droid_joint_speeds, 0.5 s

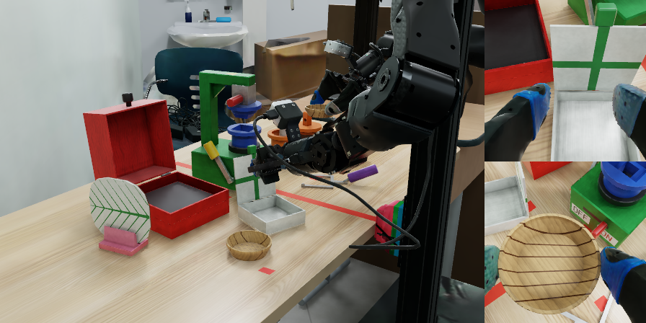R joints -8 39 -19 110 30 27 -29, 259 -65 185, 48 66 -57, 80 -60 -1, 64. L joints 20 -42 33 95 -33 12 -13, 255 141 122, 86 -30 -40, -33 -94 0, 43. Camera -266 912 470, 56 -75 -34, -80 -60 -1

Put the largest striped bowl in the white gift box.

[0.00, 0.00, 0.00, 0.00, 0.00, 0.00, 0.00, 0.40, 0.16, -0.33, -0.14, 0.10, -0.29, -0.05, 0.34, 0.00]
